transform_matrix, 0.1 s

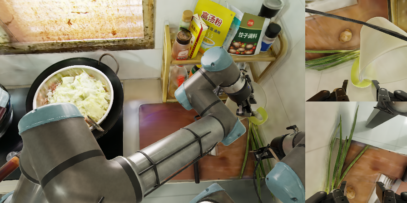R 281 -399 201, 17 4 -98, -23 97 0, 56. L 440 -408 209, -17 -63 -76, 94 -34 8, 46. Camera 134 -28 911, 45 -2 -90, -5 -100 0
right matrix: -0.958 -0.231 0.171 0.281 -0.228 0.973 0.036 -0.399 -0.175 -0.005 -0.985 0.201; gripper: 0.056
left matrix: 0.310 0.936 -0.166 0.440 0.701 -0.343 -0.626 -0.408 -0.643 0.077 -0.762 0.209; gripper: 0.046

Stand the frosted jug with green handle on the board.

right matrix: -0.958 -0.230 0.171 0.281 -0.227 0.973 0.037 -0.399 -0.175 -0.003 -0.985 0.201
left matrix: 0.313 0.935 -0.170 0.447 0.700 -0.347 -0.624 -0.412 -0.642 0.076 -0.763 0.189
